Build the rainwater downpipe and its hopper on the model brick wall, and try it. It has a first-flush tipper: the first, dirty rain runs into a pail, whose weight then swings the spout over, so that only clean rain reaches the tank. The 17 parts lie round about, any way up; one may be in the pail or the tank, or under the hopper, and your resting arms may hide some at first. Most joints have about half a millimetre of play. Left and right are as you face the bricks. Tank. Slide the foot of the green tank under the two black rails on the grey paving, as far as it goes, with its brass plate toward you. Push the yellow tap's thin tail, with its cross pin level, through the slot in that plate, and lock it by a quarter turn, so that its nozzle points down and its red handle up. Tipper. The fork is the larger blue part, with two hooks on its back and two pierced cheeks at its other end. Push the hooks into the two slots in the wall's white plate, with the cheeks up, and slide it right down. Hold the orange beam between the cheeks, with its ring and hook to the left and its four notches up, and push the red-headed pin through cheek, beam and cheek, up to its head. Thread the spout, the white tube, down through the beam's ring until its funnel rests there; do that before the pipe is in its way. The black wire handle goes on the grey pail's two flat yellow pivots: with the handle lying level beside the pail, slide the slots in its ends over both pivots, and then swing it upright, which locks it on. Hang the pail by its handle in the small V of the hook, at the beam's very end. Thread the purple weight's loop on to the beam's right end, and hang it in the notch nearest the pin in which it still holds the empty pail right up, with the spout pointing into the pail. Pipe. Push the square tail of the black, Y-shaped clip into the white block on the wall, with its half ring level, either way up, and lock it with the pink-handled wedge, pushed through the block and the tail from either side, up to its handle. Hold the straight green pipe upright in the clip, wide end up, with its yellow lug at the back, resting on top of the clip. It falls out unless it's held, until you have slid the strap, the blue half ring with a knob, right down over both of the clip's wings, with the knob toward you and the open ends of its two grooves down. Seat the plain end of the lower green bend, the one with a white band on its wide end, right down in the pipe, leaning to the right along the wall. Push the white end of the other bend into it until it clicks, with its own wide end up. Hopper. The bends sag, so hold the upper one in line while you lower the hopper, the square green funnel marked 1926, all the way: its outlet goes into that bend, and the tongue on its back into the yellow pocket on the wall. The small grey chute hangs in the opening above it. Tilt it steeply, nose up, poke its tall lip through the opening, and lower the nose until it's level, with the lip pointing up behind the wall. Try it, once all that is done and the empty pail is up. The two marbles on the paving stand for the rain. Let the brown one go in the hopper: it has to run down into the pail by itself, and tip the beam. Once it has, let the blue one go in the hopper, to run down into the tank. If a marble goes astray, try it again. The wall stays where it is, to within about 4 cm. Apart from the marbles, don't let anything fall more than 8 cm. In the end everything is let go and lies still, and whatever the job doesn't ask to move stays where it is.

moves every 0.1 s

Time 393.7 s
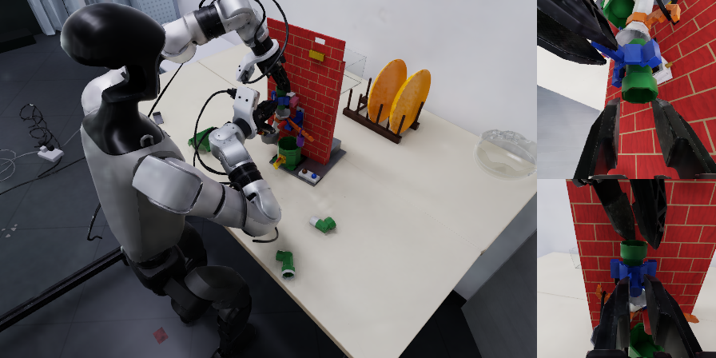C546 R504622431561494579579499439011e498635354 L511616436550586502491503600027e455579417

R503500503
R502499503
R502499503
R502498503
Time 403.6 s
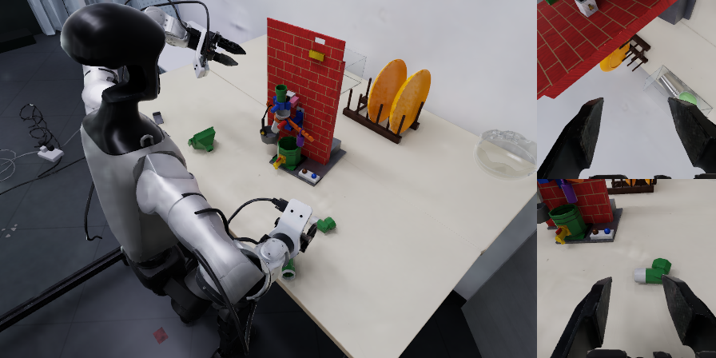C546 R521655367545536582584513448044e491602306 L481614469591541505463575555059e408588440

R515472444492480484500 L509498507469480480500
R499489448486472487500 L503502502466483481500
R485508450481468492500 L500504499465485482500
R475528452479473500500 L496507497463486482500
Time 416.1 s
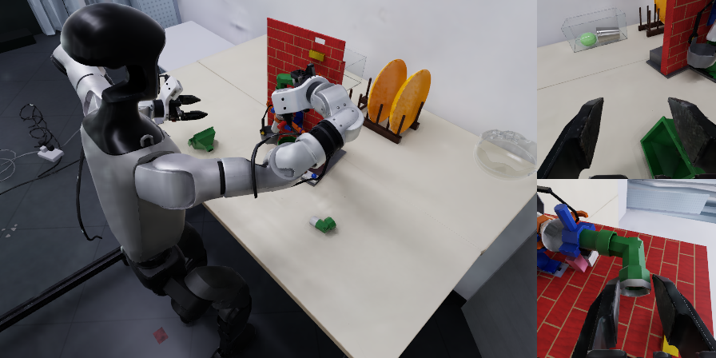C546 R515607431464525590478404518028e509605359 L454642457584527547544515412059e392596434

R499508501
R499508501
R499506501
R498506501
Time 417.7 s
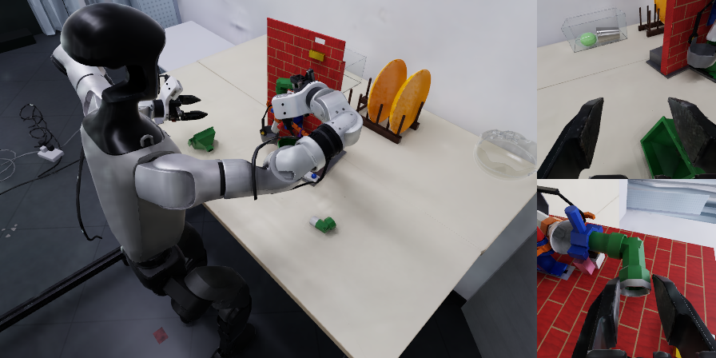C546 R515609431464525590478404517028e509607359 L454642457584527547544515412059e392596434

hold
hold
hold
R500501500500500500514
R500501500500500500510
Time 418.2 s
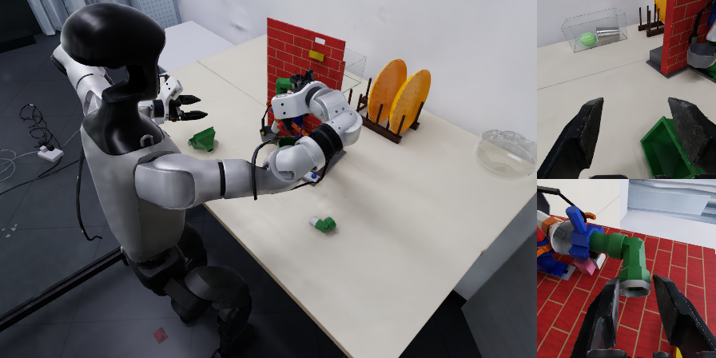C546 R515610431464525590478404518029e509607359 L454642457584527547544515412059e392596434

R500501500500500500507
R499495500
R499495500
R500495500
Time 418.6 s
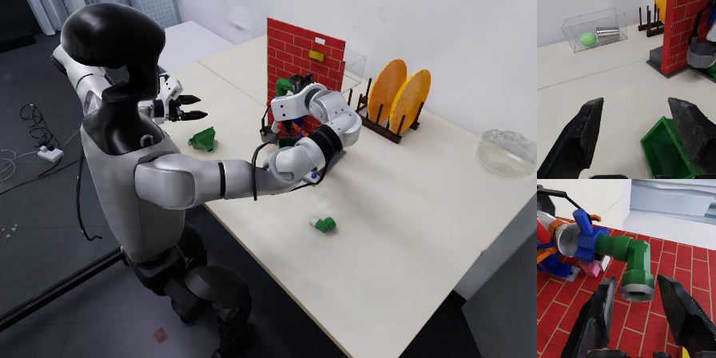C546 R514611431464527589477405519037e509607359 L454642457584527547544515412059e392596434

R501496500
R501497500
R501498500
hold
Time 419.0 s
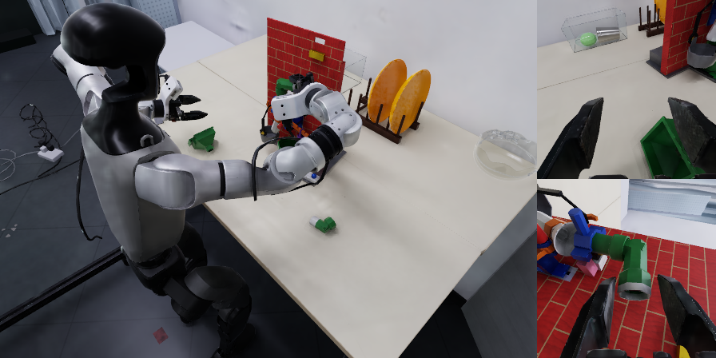C546 R515610431464525590478404518037e509607359 L454642457584527547544515412059e392596434

hold
hold
hold
R504496491
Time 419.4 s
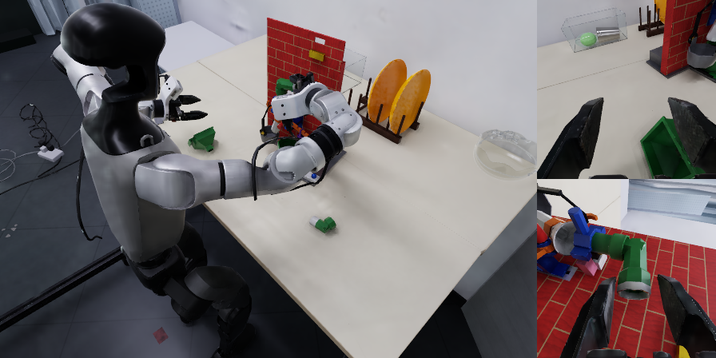C546 R515610431464525590478404518037e509607358 L454642457584527547544515412059e392596434

R507493482
R510492474499502498500
R511494472497504495500
R509507471489507490508
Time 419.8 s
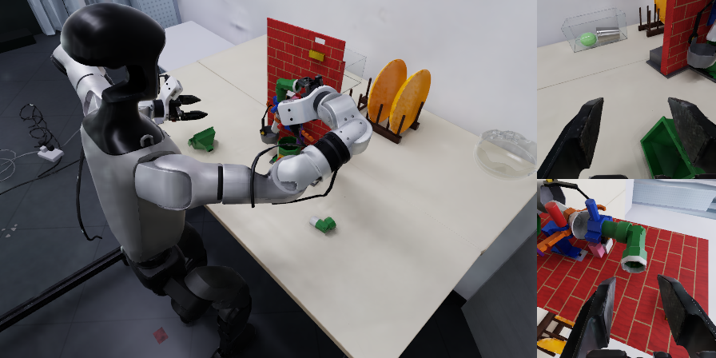C546 R520608422470530591473406522039e510606351 L454642457584527547544515412059e392596434

R505518473482509486508
R500538470474508485505
R497552468468506486500
R501560465466504488500
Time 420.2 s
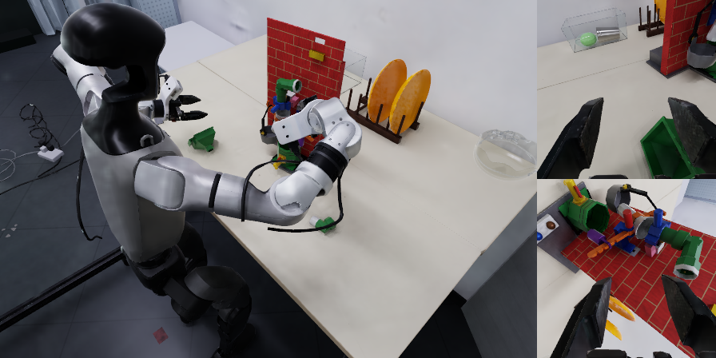C546 R522621410487561578460425553045e510606339 L454642457584527547544515412059e392596434

R507562464467503489500
R516561461468502488500
R523560457468501487500
R528556453469499487500
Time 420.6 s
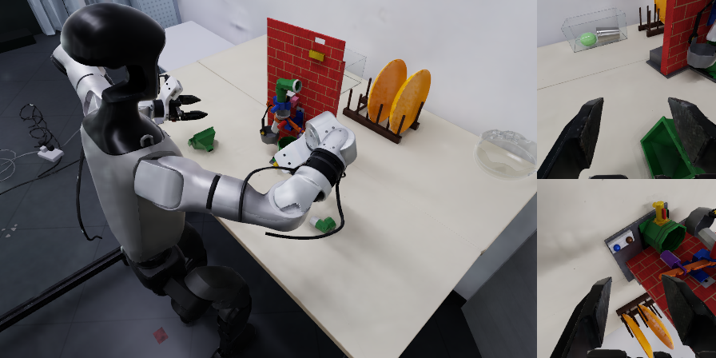C546 R527641397499586550451456575045e510606337 L454642457584527547544515412059e392596434

R531554450469499488500
R527548449470497491500
R524542449471497494500
R518532456476498496500
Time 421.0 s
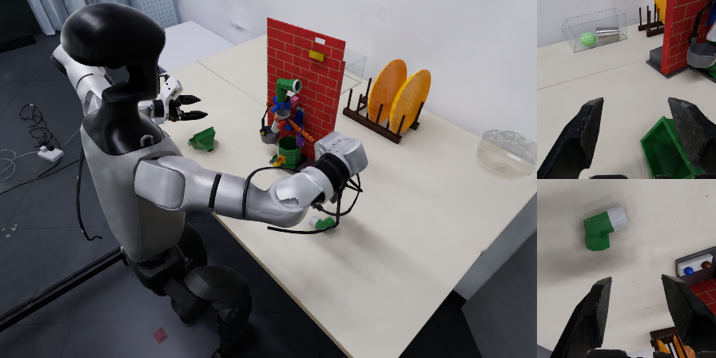C546 R536656381508598520445488583045e510607340 L454642457584527547544515412059e392596434

R513525463480499498500
R507515478488500499500
R504508488494500500500
R501504494
